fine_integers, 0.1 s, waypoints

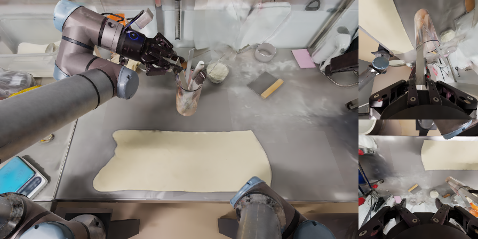R 373 -390 419, 46 0 -89, 1 100 0, 87. L 472 2 338, -11 -91 -40, 97 -18 13, 28. Camera 74 5 753, 46 -1 -89, 0 -100 1
37270,-38952,41940,140,26591,20,8713,47163,194,33818,16962,12878,-9699,2756

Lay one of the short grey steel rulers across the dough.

37270,-38951,41943,140,26591,20,8713,46714,1072,37264,16937,12800,-9663,0
